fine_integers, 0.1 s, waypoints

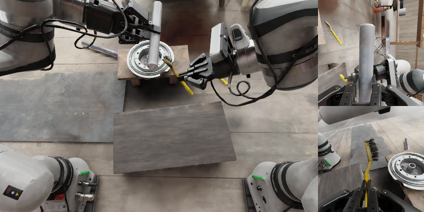R 308 -40 278, 5 83 -56, 97 -17 -15, 8. L 371 43 403, 0 -91 -42, -4 -42 91, 29. Camera -1 2 775, 38 6 -92, 3 -100 -5
30775,-3976,27803,-18096,-14020,-8030,784,37079,4300,40259,20041,-407,258,2924

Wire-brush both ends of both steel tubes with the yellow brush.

30749,-3868,27472,-18090,-14032,-8014,3,37109,4161,40279,19801,4038,-2604,6
